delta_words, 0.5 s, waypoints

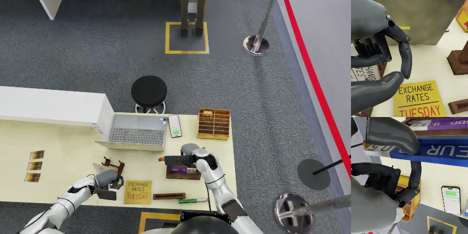R 29 1155 374, -24 96 -15, 4 16 99, 7, tips 64 101 103, 63 113 139, 46 91 76, 21 106 83, 1 113 79. L -277 1179 238, 56 79 -25, -47 6 -88, 0, tips 58 -117 75, 55 -127 120, 32 -104 59, 13 -114 66, -8 -116 61. Camera 1385, 0 88 47, 100 0 0

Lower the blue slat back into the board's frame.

R left 2 down 4 away 9 cw 1 close 7t500500500i500501500 L right 0 tipaway 0t500500500i500501500
